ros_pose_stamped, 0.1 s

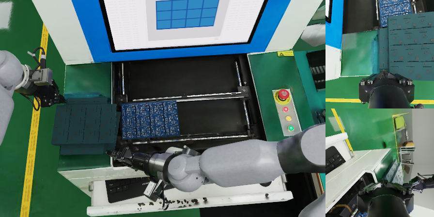R 451 180 18, 41 77 -50, 23 44 87, 0. L 642 323 17, 13 -27 -95, -99 6 -15, 0. Camera 153 32 958, 42 -4 -91, -9 -100 0
right_pose: {position: {x: 0.4506, y: 0.1798, z: 0.0179}, orientation: {x: 0.208, y: 0.840, z: 0.486, w: 0.122}}
right_gripper: {position: 0.0000}
left_pose: {position: {x: 0.6423, y: 0.3226, z: 0.0168}, orientation: {x: 0.669, y: -0.728, z: 0.145, w: 0.043}}
left_gripper: {position: 0.0000}

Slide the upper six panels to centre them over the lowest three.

right_pose: {position: {x: 0.4531, y: 0.1820, z: 0.0178}, orientation: {x: 0.210, y: 0.840, z: 0.486, w: 0.123}}
right_gripper: {position: 0.0005}
left_pose: {position: {x: 0.6421, y: 0.3142, z: 0.0168}, orientation: {x: 0.668, y: -0.728, z: 0.146, w: 0.046}}
